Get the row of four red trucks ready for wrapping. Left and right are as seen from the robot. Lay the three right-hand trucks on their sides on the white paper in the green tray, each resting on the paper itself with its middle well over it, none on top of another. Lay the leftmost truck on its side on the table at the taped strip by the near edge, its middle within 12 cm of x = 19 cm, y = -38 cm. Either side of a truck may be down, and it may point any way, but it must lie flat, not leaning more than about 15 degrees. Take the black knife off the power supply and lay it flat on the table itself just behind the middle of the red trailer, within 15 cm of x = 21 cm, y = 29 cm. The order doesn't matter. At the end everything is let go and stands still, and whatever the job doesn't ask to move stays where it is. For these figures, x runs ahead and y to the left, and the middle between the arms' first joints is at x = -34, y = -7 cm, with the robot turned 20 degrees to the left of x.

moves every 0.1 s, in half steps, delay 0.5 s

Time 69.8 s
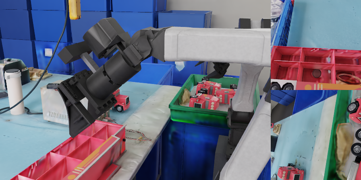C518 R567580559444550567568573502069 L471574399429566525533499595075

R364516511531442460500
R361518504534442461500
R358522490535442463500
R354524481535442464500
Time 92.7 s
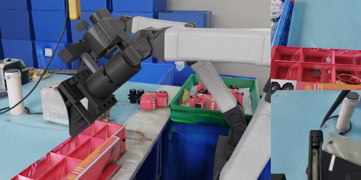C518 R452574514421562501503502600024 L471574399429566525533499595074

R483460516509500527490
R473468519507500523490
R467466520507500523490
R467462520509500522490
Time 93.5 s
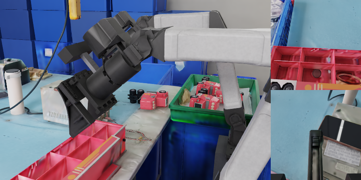C518 R471575508424565499503504600024 L471574399429566525533499595074

R480474508505498513490
R484480504504498511490
R492486501502498506490
R496492501
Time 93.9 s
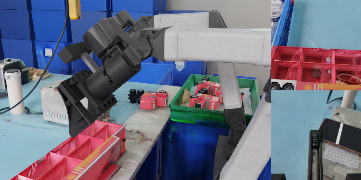C518 R469573509422563500503503600024 L471574399429566525533499595074

R500496500
hold
hold
hold
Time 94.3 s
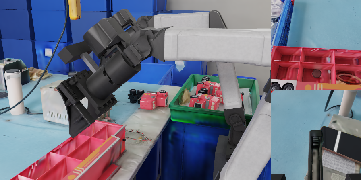C518 R467571510419558501503502600024 L471574399429566525533499595074

hold
hold
hold
hold
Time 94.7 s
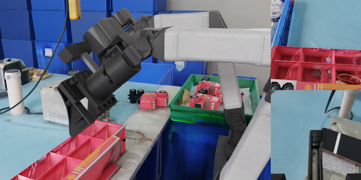C518 R467571510418558501502501600024 L471574399429566525533499595074

hold
R502504499
R504506499
R504506499
R504506499
R490510476500494500490
R478514451501488502490
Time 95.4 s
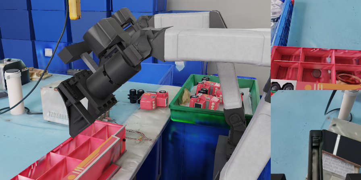C518 R466570510418557501502501600024 L471574399429566525533499595074

R453514409502474506490
R430514373502464510490
R405516353503456514490
R388522355501454514490
R375534371501458514490
R372546379501460513490
R371562388503462512490
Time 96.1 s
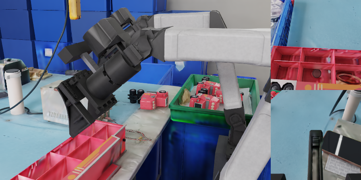C518 R464569502417556495494500600024 L471574399429566525533499595074

R370574390503462512490
R382602399503466507490
R393624405501470502490
R419654422501476493490
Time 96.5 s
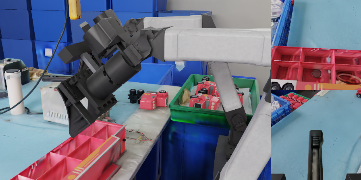C518 R448570480417550476472499596024 L471574399429566525533499595074

R437674435502480488490
R463686457503488480490
R475686469503492480490
R487664477503494480490
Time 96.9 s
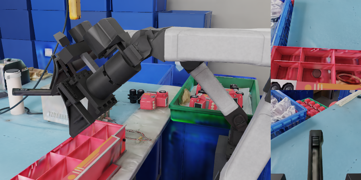C518 R430579466419546463456496590024 L471574399429566525533499595074

R491642478502496484490
R491608478501496491490
R496590478500496494490
R496578478
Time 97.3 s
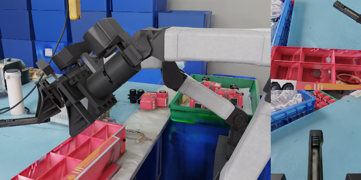C518 R423602460426552458450499587024 L471574399429566525533499595074

R496580478
R500584478
R504580477501496493490
R502570478500496496490
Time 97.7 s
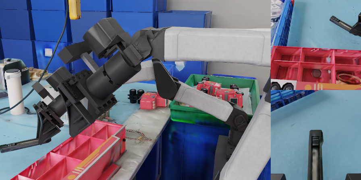C518 R422615460429557458450502587024 L471574399429566525533499595074

R502568478500496496490
R504570477500496494490
R506568478501496493490
R507564480501496493523
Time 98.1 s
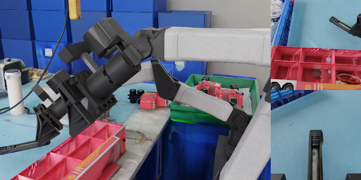C518 R422616460429556458450501587024 L471574399429566525533499595074

R507554484501498493523
R504532494500500496520
R501510502
R501500508
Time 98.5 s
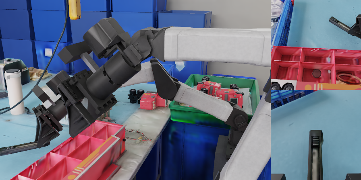C518 R421618460428555458449500586024 L471574399429566525533499595074

R499498509
R501500508
R501498508
R502498506
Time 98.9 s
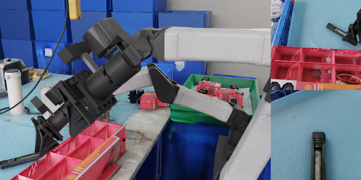C518 R422625456431557457448501585045 L471574399429566525533499595074

R502498506
R501498504
R503498503
hold
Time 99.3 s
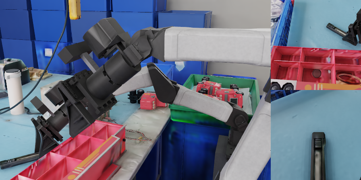C518 R422626456430557457448501585045 L471574399429566525533499595074

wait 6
R501496502
R501496502
hold
R501496502
hold
hold
hold
hold
R501462502
R499426503499500503500
R509378512498500505500
R514344520498498512500
R530336527498498512500
R532324530498498516500
R527346524499496518500
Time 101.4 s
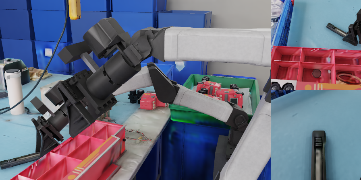C518 R423625457432559457448502585045 L471574399429566525533499595074

R525390514499494513500
R518450501499492507500
R512496493498492501500
R508510493499492498500
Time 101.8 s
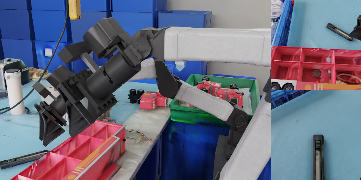C518 R427606461431560459450503587045 L471574399429566525533499595074

R503500492499492503500
R497488493499492507500
R495486493499492509500
R493484494499494509500
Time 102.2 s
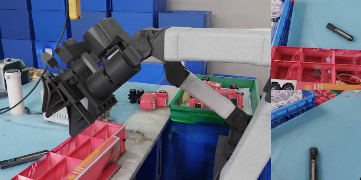C518 R429592463428556459451500587045 L471574399429566525533499595074

R492480497499494509500
R488474498500496511500
R489476500500498511500
R488476503499500509500
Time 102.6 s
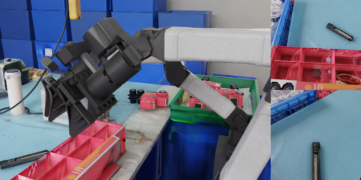C518 R431595463430558458450502586045 L471574399429566525533499595074

R493480503500502506500
R495486504
R497488503
R498490501
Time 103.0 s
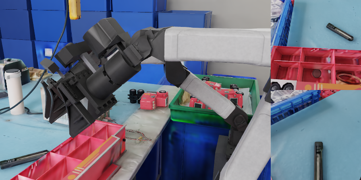C518 R431595462431557456447502585045 L471574399429566525533499595074

R498492501
R498494501
R499496503
hold
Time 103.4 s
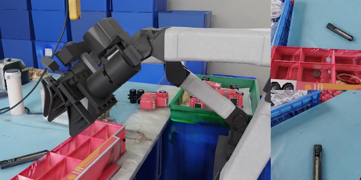C518 R430594462430556456447501585045 L471574399429566525533499595074

R503508501
R503510501
R503510501
R503510501
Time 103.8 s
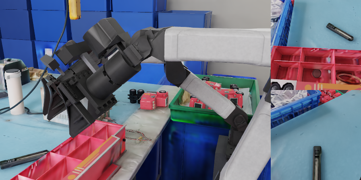C518 R430592462429555456447500585045 L471574399429566525533499595074

R503510501
R503510501
R502508499
R502508499
R504508499
R504508499
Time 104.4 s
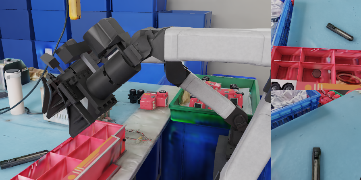C518 R429591462428554456448499585045 L471574399429566525533499595074

R504508499
R504508499
R504508499
R504508499
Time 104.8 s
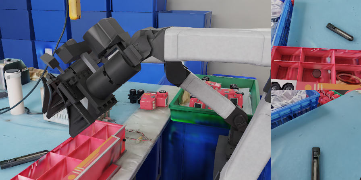C518 R429591462428554457448499585045 L471574399429566525533499595074

R504508499
R502508499
